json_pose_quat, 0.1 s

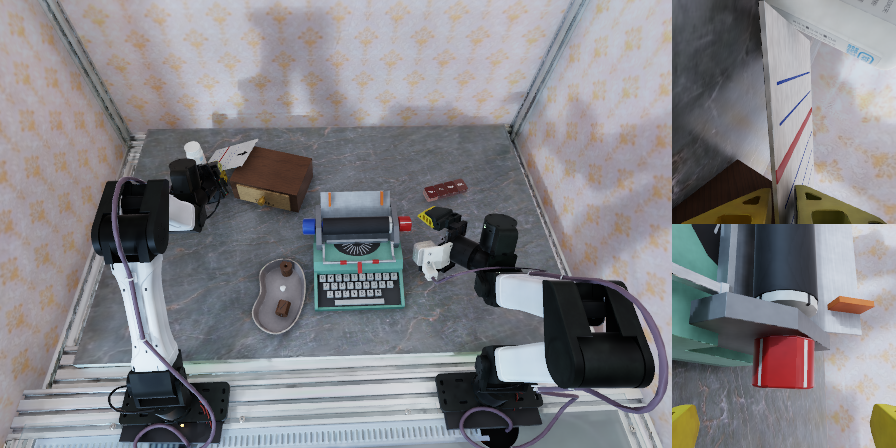R 316 -206 115, 69 64 -34, 44 0 90, 74. L 566 282 55, 91 -18 -37, 41 33 85, 6. Camera -161 14 866, 56 -3 -83, -4 -100 1
{"right": {"position": [0.316, -0.206, 0.115], "rotation": [0.148, 0.437, 0.692, 0.555], "gripper": 0.074}, "left": {"position": [0.566, 0.282, 0.055], "rotation": [0.499, 0.518, 0.645, 0.260], "gripper": 0.006}}

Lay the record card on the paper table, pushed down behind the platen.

{"right": {"rotation": [0.149, 0.437, 0.692, 0.554], "gripper": 0.075}, "left": {"position": [0.564, 0.276, 0.083], "rotation": [0.508, 0.519, 0.635, 0.264], "gripper": 0.000}}
